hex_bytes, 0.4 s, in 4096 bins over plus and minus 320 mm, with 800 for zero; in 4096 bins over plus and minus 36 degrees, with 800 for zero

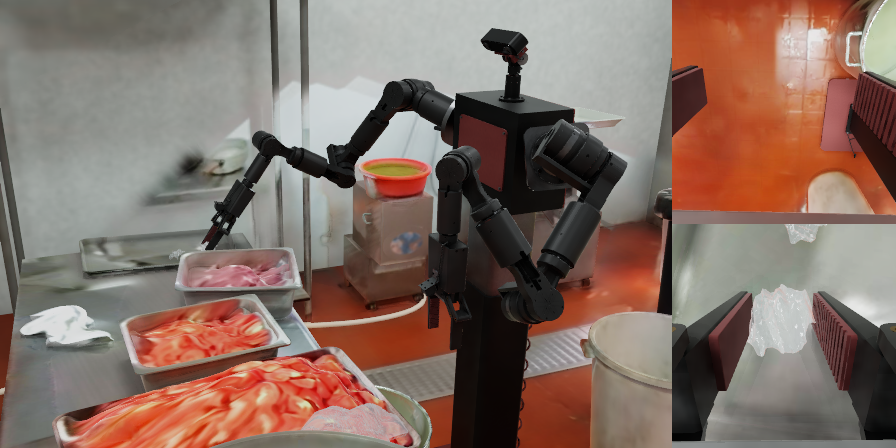R -394 811 2034, -55 80 -23, -39 0 92, 39. L 223 725 1294, 1 100 -1, -34 2 94, 86. Camera 845, 0 34 94, 100 0 0

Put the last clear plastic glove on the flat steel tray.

7F87F6815805805800BF7800800800800800800000
